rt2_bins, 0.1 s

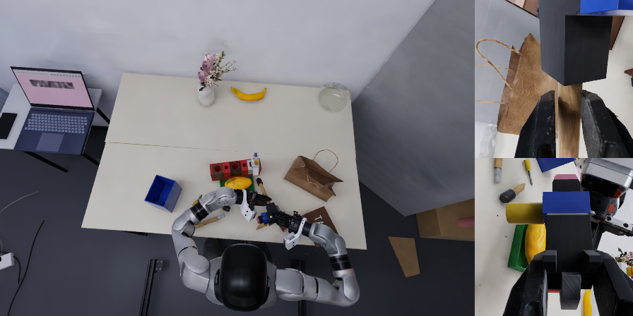R 206 -107 185, 33 89 -31, 41 16 90, 26. L 262 -85 156, 2 -96 -27, -53 22 -82, 15. Camera 66 27 1124, 35 2 -93, 8 -100 1

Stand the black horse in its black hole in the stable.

0 128 128 128 128 128 128 116 128 128 128 128 128 128 255
